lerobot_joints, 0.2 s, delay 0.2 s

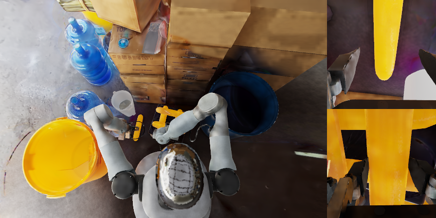R joints -146 -89 81 110 -49 40 -63, 342 4 286, 35 -14 -93, -89 25 -38, 47. L joints 150 63 -35 -86 37 7 -7, 383 296 114, 17 -19 -97, 20 97 -16, 75. Camera 77 39 1565, 31 0 -95, -3 -100 -1
{"right_j1.pos": -145.9, "right_j2.pos": -89.1, "right_j3.pos": 80.5, "right_j4.pos": 109.8, "right_j5.pos": -49.1, "right_j6.pos": 39.6, "right_j7.pos": -62.7, "right_grip.pos": 51, "left_j1.pos": 149.7, "left_j2.pos": 63.2, "left_j3.pos": -35.3, "left_j4.pos": -86.1, "left_j5.pos": 36.5, "left_j6.pos": 6.7, "left_j7.pos": -6.7, "left_grip.pos": 82}

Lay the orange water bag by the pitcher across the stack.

{"right_j1.pos": -148.4, "right_j2.pos": -89.9, "right_j3.pos": 79.8, "right_j4.pos": 107.4, "right_j5.pos": -50.0, "right_j6.pos": 39.9, "right_j7.pos": -62.9, "right_grip.pos": 2, "left_j1.pos": 149.7, "left_j2.pos": 63.2, "left_j3.pos": -35.3, "left_j4.pos": -86.1, "left_j5.pos": 36.5, "left_j6.pos": 6.7, "left_j7.pos": -6.7, "left_grip.pos": 82}
